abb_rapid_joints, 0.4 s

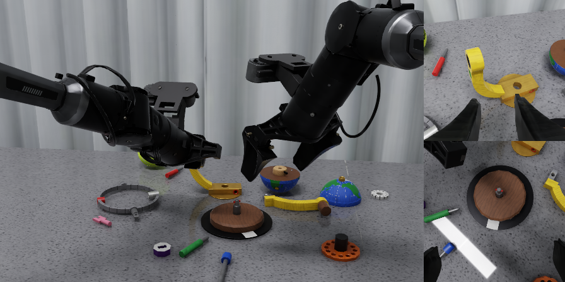R joints 25 95 -89 17 60 -22, 368 -86 130, 32 38 -87, 69 -72 -6, 96. L joints -34 107 -78 64 18 -77, 482 56 90, 82 -20 -54, -21 -98 4, 28. Camera -311 -83 391, 94 12 -32, 13 -99 0
T_ROB_R: MoveAbsJ [24.8,94.6,-88.6,16.6,59.9,-22.2], vmax, fine, tool0;
T_ROB_R: g_MoveTo 96.0;
T_ROB_L: MoveAbsJ [-34.1,107.2,-77.5,63.9,18.5,-76.7], vmax, fine, tool0;
T_ROB_L: g_MoveTo 28.2;

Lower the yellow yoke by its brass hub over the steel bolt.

T_ROB_R: MoveAbsJ [24.8,95.0,-88.7,16.6,60.1,-22.2], vmax, fine, tool0;
T_ROB_R: g_MoveTo 96.5;
T_ROB_L: MoveAbsJ [-40.4,114.8,-89.1,69.0,41.7,-90.0], vmax, fine, tool0;
T_ROB_L: g_MoveTo 28.4;
